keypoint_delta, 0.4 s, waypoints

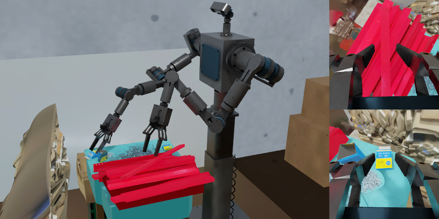R -378 875 1751, -51 73 -45, -67 0 74, 54. L -65 739 1461, -28 90 -34, -77 0 63, 58. Camera 908, 0 34 94, 100 0 0

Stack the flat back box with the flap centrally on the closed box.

R500509500504500496497499502 L500500500496500503503500497
